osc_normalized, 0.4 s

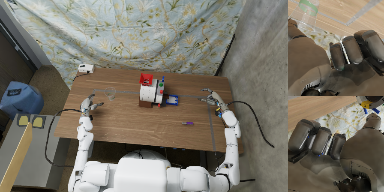R 620 -392 238, 30 81 -50, -94 35 -1, 68, tips -46 -134 236, -42 -217 236, -9 -152 134, 12 -153 130, 32 -157 124. L 590 402 127, 56 -43 -71, 63 78 3, 92, tips -66 119 226, -68 229 226, -23 155 127, -2 156 126, 18 164 119. Camera -106 5 1329, 54 2 -84, 6 -100 1

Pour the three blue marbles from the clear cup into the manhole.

[0.000, 0.000, 0.000, 0.000, 0.000, 0.000, -0.48, 0.000, 0.000, 0.000, 0.000, 0.000, 0.000, 0.000, 0.000, 0.000, 0.000, 0.000, 0.000, 0.000, 0.000, 0.000, -0.153, 0.113, 0.202, -0.002, 0.000, 0.000, -1.00, 0.000, 0.000, 0.000, 0.000, 0.000, 0.000, 0.000, 0.000, 0.000, 0.000, 0.000, 0.000, 0.000, 0.000, 0.000]
